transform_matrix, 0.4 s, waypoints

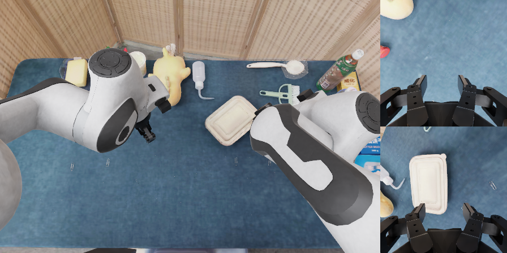R 495 -220 182, 23 24 -94, -64 -69 -34, 60. L 456 130 171, 0 1 -100, -75 -66 -1, 49. Camera 230 -29 833, 35 3 -93, 12 -99 1
right matrix: 0.734 -0.638 0.233 0.495 -0.679 -0.692 0.244 -0.220 0.006 -0.337 -0.941 0.182; gripper: 0.060
left matrix: 0.656 -0.755 0.002 0.456 -0.755 -0.656 0.006 0.130 -0.003 -0.006 -1.000 0.171; gripper: 0.049

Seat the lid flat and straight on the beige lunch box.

done
